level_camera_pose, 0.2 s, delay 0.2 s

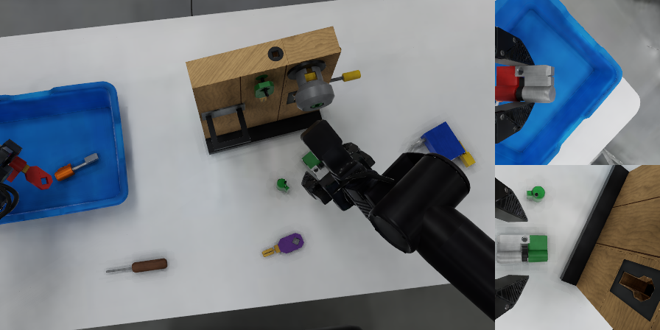R 144 1110 247, -16 90 40, 77 -14 63, 65. L -423 1037 237, -14 89 42, 65 -24 72, 44. Camera 1178, 0 98 22, 100 0 0
R536778312484590540577486563065 L394759309486589542565476572044

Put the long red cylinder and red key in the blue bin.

R536778312484590540577486562066 L391769309482589541563479575000
